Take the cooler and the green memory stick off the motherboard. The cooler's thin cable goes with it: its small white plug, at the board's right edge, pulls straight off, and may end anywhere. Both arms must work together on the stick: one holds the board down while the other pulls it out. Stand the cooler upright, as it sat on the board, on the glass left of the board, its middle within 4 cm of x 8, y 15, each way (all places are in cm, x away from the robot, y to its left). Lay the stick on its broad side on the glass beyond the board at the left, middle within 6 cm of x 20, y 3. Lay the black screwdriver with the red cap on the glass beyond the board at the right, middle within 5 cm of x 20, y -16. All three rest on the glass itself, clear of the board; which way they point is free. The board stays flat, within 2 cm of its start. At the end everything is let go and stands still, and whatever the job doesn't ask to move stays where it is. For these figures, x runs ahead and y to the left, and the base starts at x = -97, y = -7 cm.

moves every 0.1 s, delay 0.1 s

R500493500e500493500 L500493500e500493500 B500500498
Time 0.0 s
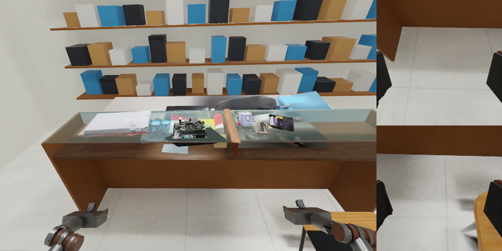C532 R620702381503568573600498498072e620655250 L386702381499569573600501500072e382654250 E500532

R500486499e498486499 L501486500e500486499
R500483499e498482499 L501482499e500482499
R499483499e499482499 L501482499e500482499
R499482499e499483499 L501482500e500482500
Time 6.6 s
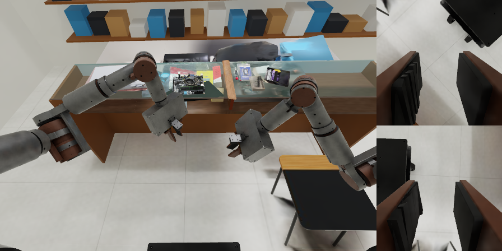C551 R535643332454589499497499600025e619628303 L485641348525594477431500427025e403595330 E500551

B505500500
B510501500
B515501500
B518501500
B519502500
B519502500
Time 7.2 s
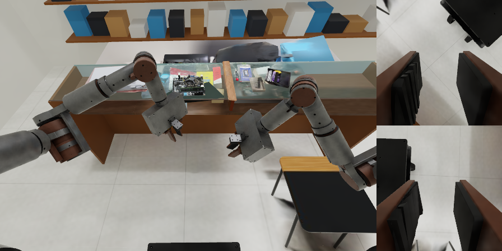C551 R535643332454589499497499600025e619628302 L485641348525594477431500427025e402595330 E500551

B519502500
B519502500
B519502500
B519502500
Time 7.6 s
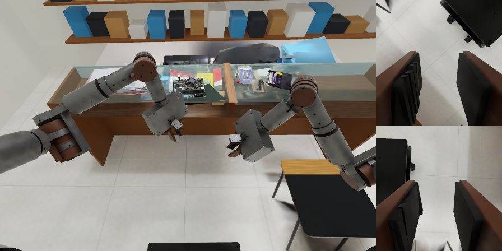C551 R535643332454589499497499600025e619628302 L485641348525594477431500427025e403595330 E500551

B519502500
B519503500
B519503500
B519503500
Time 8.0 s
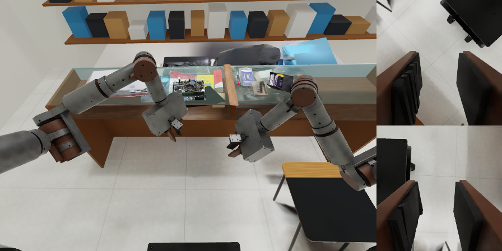C551 R535643332454589499497499600025e619628302 L485641348525594477431500427025e403595330 E500551

B519502500
B519502500
B519502500
B519502500
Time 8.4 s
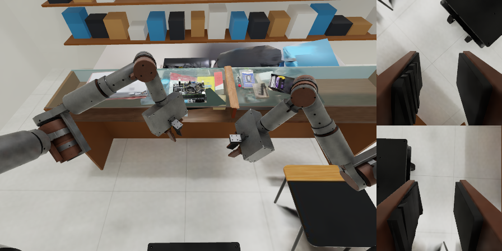C551 R535643332454589499497499600025e619628302 L485641348525594477431500427025e403595330 E500551

B519502500
B519502500
B519502500
B519502500
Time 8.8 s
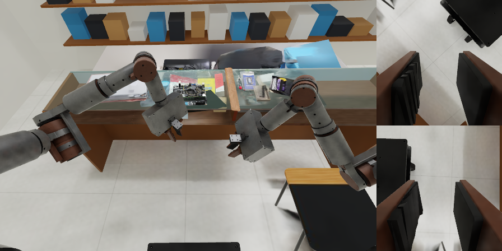C551 R535643332454589499497499600025e619628302 L485641348525594477431500427025e403595330 E500551

B519503500
B519503500
B519503500
B519502500
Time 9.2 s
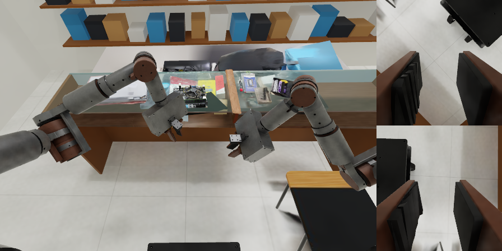C551 R535643332454589499497499600025e619628302 L485641348525594477431500427025e403595330 E500551

B519502500
B519502500
B519502500
B519502500
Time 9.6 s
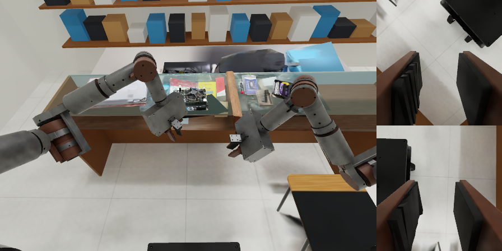C551 R535643332454589499497499600025e619628302 L485641348525594477431500427025e403595330 E500551

B519502500
B519502500
B519502500
B519502500
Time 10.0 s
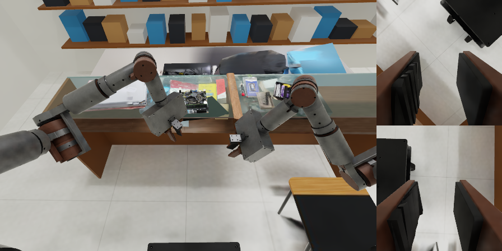C551 R535643332454589499497499600025e619628302 L485641348525594477431500427025e403595330 E500551

B519503500
B519503500
B519503500
B520502500
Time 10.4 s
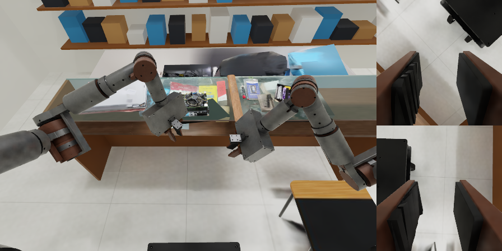C551 R535643332454589499497499600025e619628302 L485641348525594477431500427025e403595330 E500551

B520502500
B520502500
B519502500
B519502500
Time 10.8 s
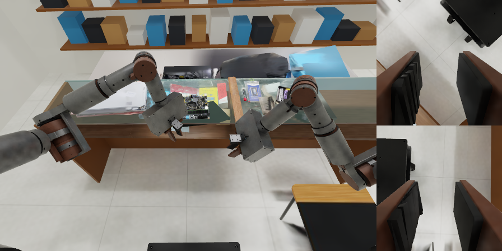C551 R535643332454589499497499600025e619628302 L485641348525594477431500427025e403595330 E500551

B519502500
B519502500
B519502500
B519502500
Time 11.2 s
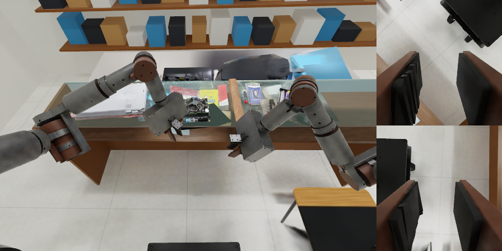C551 R535643332454589499497499600025e619628302 L485641348525594477431500427025e403595330 E500551

B519503500
B519503500
B519503500
B519502500
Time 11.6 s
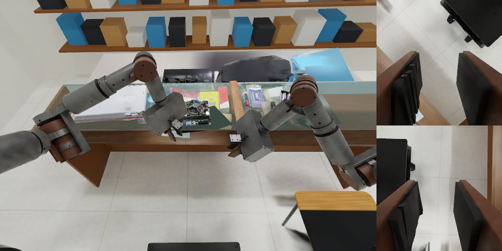C551 R535643332454589499497499600025e619628302 L485641348525594477431500427025e403595330 E500551

B519502500
B519502500
B519502500
B519502500
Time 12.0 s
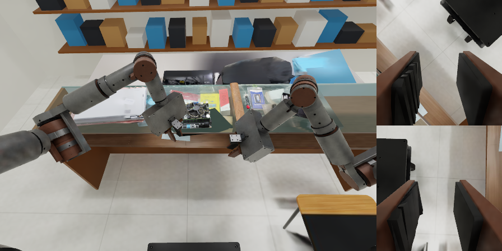C551 R535643332454589499497499600025e619628302 L485641348525594477431500427025e403595330 E500551

B519502500
B519502500
B519502500
B519502500
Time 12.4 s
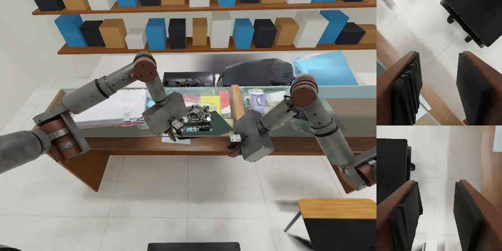C551 R535643332454589499497499600025e619628302 L485641348525594477431500427025e403595330 E500551

B519503500
B519503500
B519503500
B519502500
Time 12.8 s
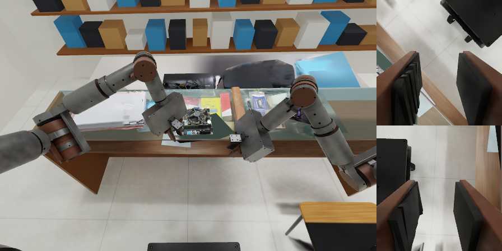C551 R535643332454589499497499600025e619628302 L485641348525594477431500427025e403595330 E500551

B519502500
B519502500
B519502500
B519502500
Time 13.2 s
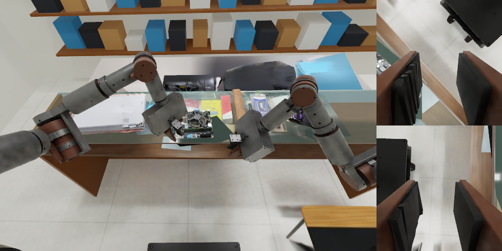C551 R535643332454589499497499600025e619628302 L485641348525594477431500427025e403595330 E500551

B519502500
B519502500
B519502500
B519502500
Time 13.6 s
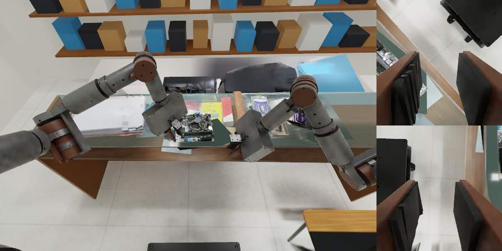C551 R535643332454589499497499600025e619628302 L485641348525594477431500427025e403595330 E500551

B519503500
B519503500
B519503500
B519502500
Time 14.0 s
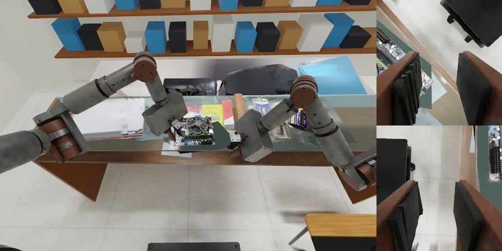C551 R535643332454589499497499600025e619628302 L485641348525594477431500427025e403595330 E500551

B520502500
B520502500
B520502500
B519502500
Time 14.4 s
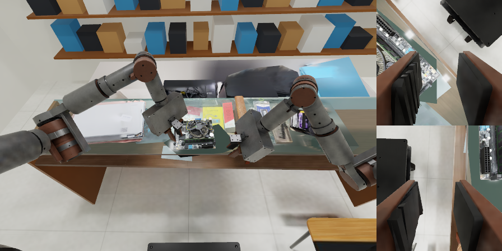C551 R535643332454589499497499600025e619628302 L485641348525594477431500427025e403595330 E500551

B519502500
B519502500
B519502500
B519503500
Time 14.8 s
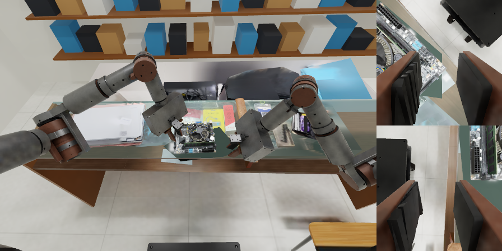C551 R535643332454589499497499600025e619628302 L485641348525594477431500427025e403595330 E500551

B519503500
B519503500
B519502500
B519502500
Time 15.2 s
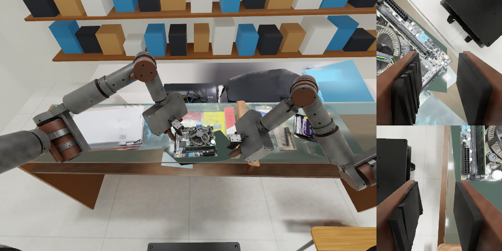C551 R535643332454589499497499600025e619628302 L485641348525594477431500427025e403595330 E500551

B519502500
B519502500
B519502500
B519502500
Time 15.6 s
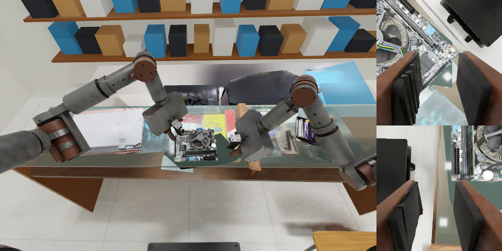C551 R535643332454589499497499600025e619628302 L485641348525594477431500427025e403595330 E500551

B519502500
B519502500
B519503500
B519503500
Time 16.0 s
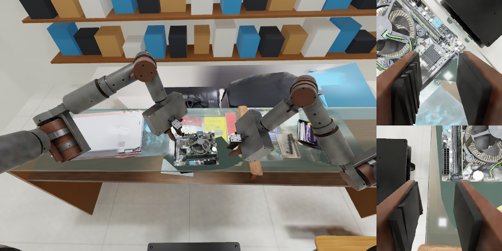C551 R535643332454589499497499600025e619628302 L485641348525594477431500427025e403595330 E500551

B519503500
B519502500
B519502500
B519502500
